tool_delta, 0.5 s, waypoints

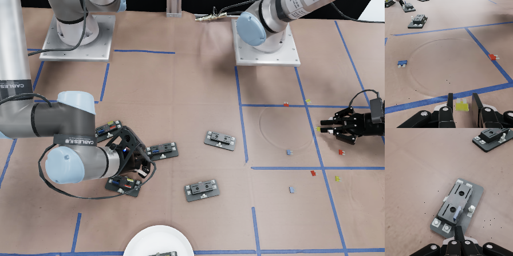R -88 778 341, 47 78 42, 66 0 -75, 0. L 489 773 468, -84 50 21, 23 -1 97, 26. Camera 798, 5 86 50, 100 -6 0

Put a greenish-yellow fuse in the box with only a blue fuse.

R500500500500500500501 L491500505500499500501
